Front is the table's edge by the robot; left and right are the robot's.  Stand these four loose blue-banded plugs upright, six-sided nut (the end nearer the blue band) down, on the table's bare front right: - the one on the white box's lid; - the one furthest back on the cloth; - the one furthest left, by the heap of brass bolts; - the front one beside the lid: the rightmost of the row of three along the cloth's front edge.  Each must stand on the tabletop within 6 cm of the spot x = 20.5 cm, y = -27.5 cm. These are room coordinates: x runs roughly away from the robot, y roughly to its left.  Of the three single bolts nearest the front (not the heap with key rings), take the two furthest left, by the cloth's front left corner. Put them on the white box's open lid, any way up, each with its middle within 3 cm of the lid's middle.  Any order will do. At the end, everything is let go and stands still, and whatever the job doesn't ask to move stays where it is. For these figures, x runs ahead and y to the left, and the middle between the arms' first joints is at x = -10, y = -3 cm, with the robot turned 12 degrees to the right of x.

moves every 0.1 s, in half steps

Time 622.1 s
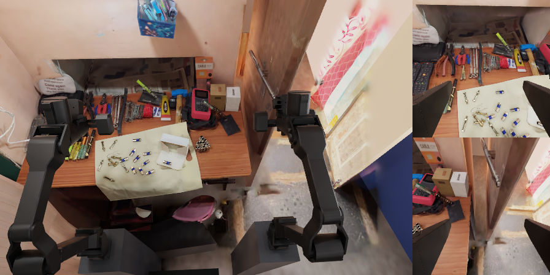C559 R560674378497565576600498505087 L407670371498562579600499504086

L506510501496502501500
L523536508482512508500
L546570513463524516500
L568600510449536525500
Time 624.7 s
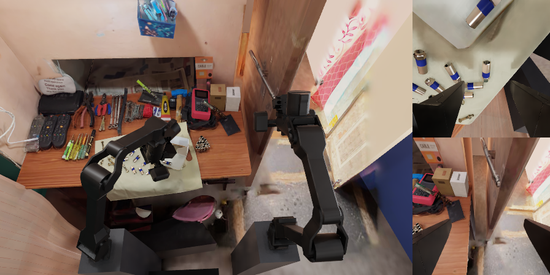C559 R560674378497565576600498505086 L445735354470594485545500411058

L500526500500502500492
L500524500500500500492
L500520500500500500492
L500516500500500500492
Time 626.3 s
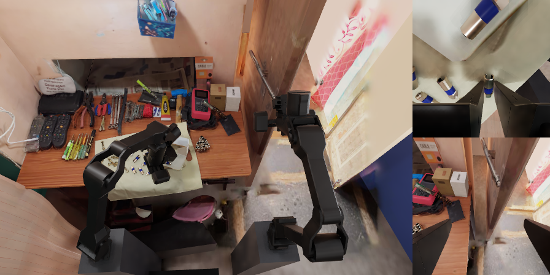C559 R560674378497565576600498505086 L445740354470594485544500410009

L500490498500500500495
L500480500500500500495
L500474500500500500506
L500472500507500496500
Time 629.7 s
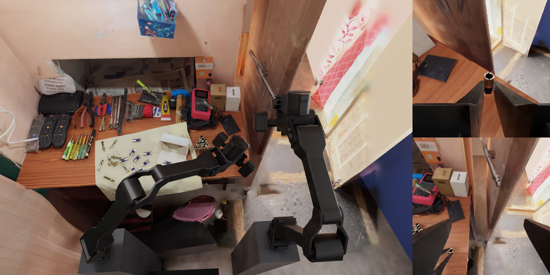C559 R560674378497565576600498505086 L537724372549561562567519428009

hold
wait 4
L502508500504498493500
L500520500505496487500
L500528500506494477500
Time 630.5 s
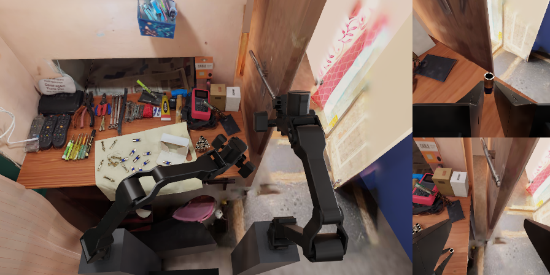C559 R560674378497565576600498505086 L537726372552556565570516430009

L502526500507494471500
L500524500510492467500
L500528498509492469500
L500526500506494475500
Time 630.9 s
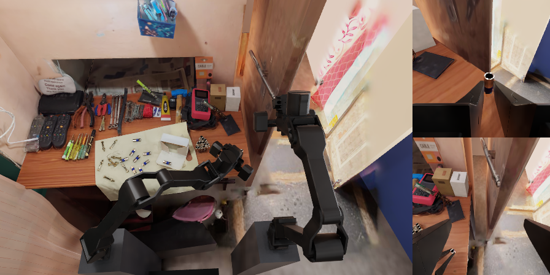C559 R560674378497565576600498505086 L537731372559540570575505435009

L500526500505496479500
L500526500503498488500
L500524500
L500520500
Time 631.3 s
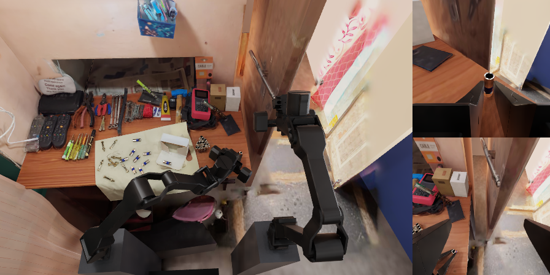C559 R560674378497565576600498505086 L537736372560535572577500436009

L500518500
L500512500
L500510500
L500504500500500500515
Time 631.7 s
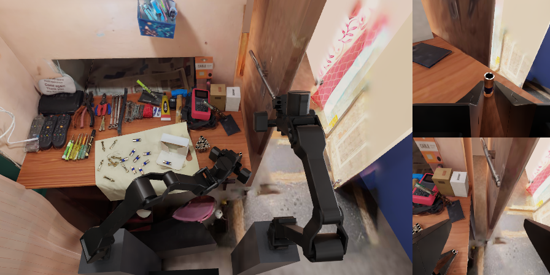C559 R560674378497565576600498505086 L537738372560534572577500436011

L500502498500500500515
L498504500500500502509
hold
hold
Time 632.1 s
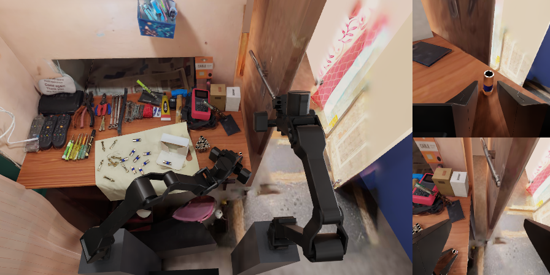C559 R560674378497565576600498505086 L537738372560535572577500436023

hold
hold
L497496497
L496494493
L492488492
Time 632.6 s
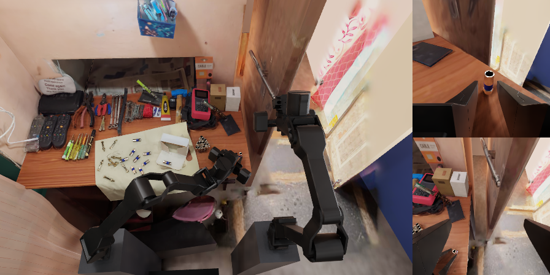C559 R560674378497565576600498505086 L536737371560535572577500436023

L490484489
L490476489500502500500
L492474492
L497484497
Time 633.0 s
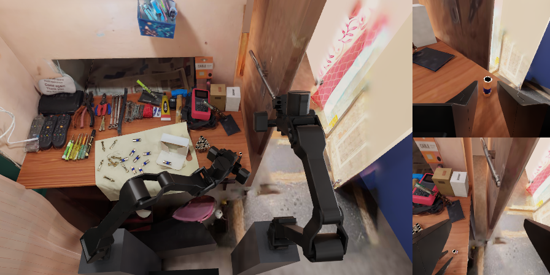C559 R560674378497565576600498505086 L535732370561534572576500435023

L500490498482498498500
L500492498466496496500
L500486500461494493500
L500490500460494494500
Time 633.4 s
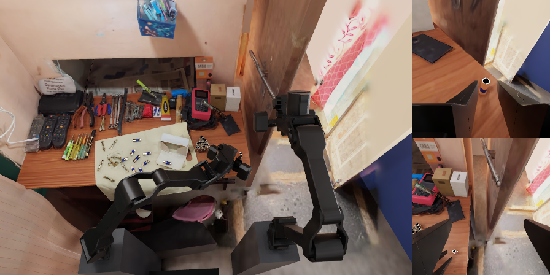C559 R560674378497565576600498505086 L535731369560547565578485439023

L500494500460492496500
L498494500460490496500
L499492498462488497500
L500494498462486497500
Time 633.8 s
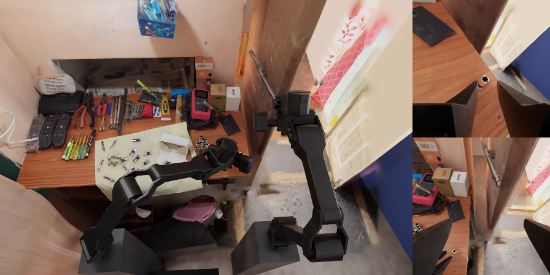C559 R560674378497565576600498505086 L535729369556563554582468452023

L500492500461484499500
L499496498461484499500
L497496497461484499500
L498498500461482499500
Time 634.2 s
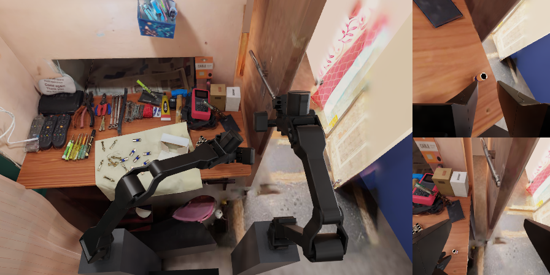C559 R560674378497565576600498505086 L535728369551575543586457473023

L498494500463480501500
L499490498465480502500
L499492498479488501500
L500500500494496501500
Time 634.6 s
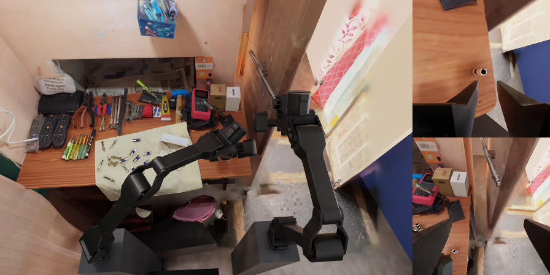C559 R560674378497565576600498505086 L534726369546583533589454491023

hold
hold
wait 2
L487500503496496501500
L451502515485484503500
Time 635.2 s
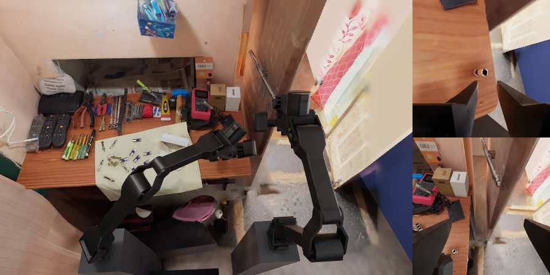C559 R560674378497565576600498505086 L533727369544584532589455493023

L403500526470466503500
L361500530456450502500
L332496521448436502500
L315492507442426502500
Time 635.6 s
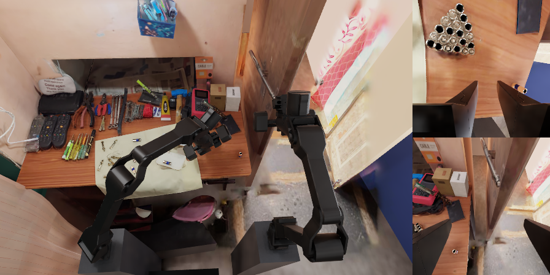C559 R560674378497565576600498505086 L504726375532592521584462539023

L312486487440422502500
L323484467440422502500
L344482454446424501500
L374480449454432501500
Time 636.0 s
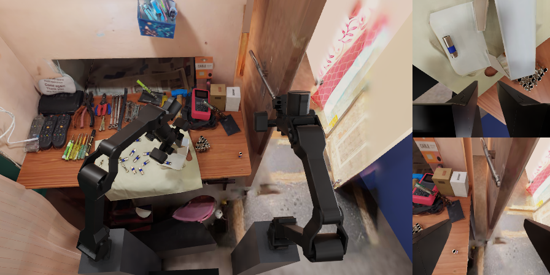C559 R560674378497565576600498505086 L470722369525597499549488587023

L408484455465448502500
L445488470477468501500
L480496487490488500500
L497498497
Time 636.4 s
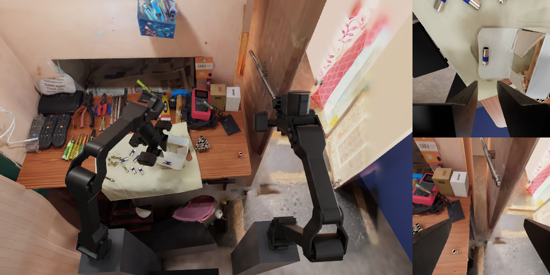C559 R560674378497565576600498505086 L460719364525596491530501595023

hold
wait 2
L500512500
L500524500
L500518500
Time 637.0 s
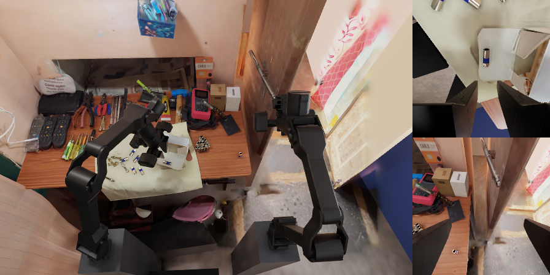C559 R560674378497565576600498505086 L460722364525596491531501595023

L500518500
L500526500
L500520500
L500518500
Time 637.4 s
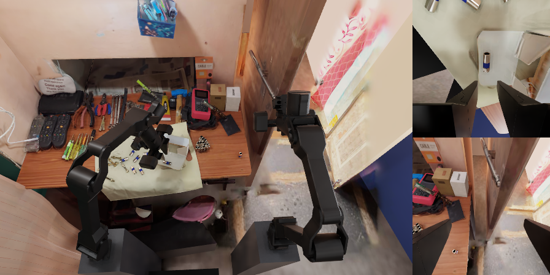C559 R560674378497565576600498505086 L460726364525596491531501595023

L501524502
L500518500
L498520500
L500524500502500499500
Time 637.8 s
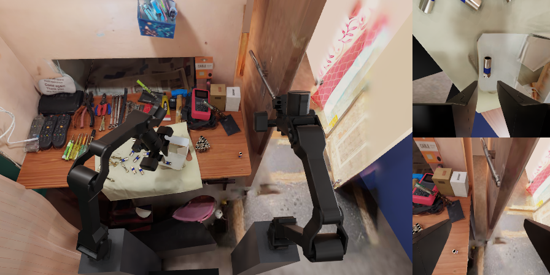C559 R560674378497565576600498505086 L460730364525596491531501595023

L500520500
L500520500
L500522502
L500518500
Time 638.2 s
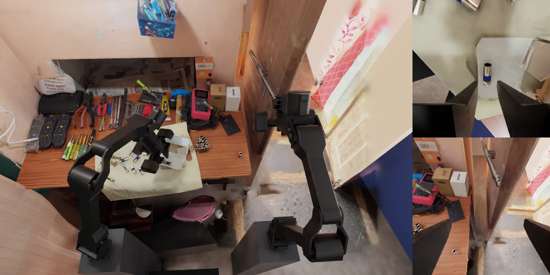C559 R560674378497565576600498505086 L460734364526596492531499595023

L500516500
L500520500
L498522501
L500518500
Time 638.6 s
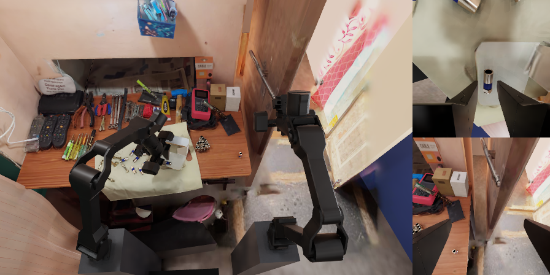C559 R560674378497565576600498505086 L460737364526596492531499595023

L500512500
L500510500
L500504500498500500495
L500502500498500500495
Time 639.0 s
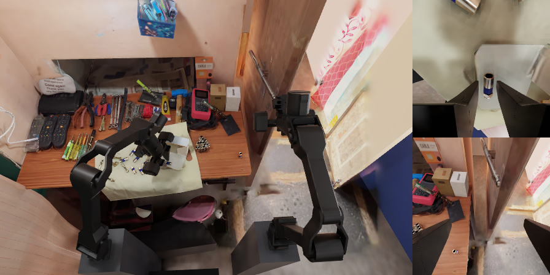C559 R560674378497565576600498505086 L460739364526596492531500595018

L500500500500500500492
L500500500500500500494
L500500500500500500493
L500500500500500500495
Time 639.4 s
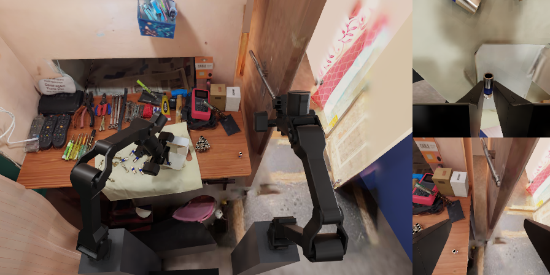C559 R560674378497565576600498505086 L460739364526596492531500595009

L500500500500500500495
L500500500500500500495
L500500500500500500506
hold
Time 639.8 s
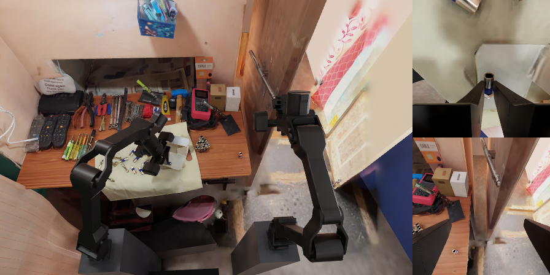C559 R560674378497565576600498505086 L460739364526596492531500595008

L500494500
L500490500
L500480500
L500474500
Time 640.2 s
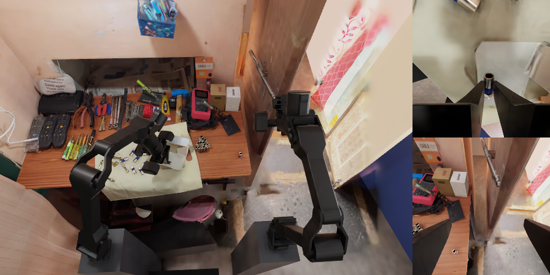C559 R560674378497565576600498505086 L460737364526596491531500595008

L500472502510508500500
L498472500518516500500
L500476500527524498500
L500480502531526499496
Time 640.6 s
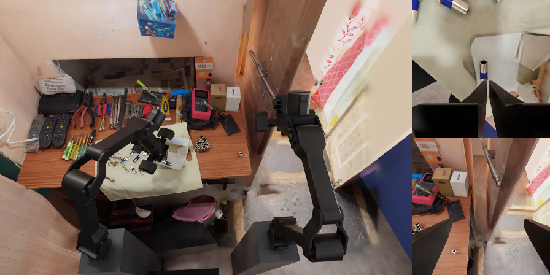C559 R560674378497565576600498505086 L460731364526596502542487590001

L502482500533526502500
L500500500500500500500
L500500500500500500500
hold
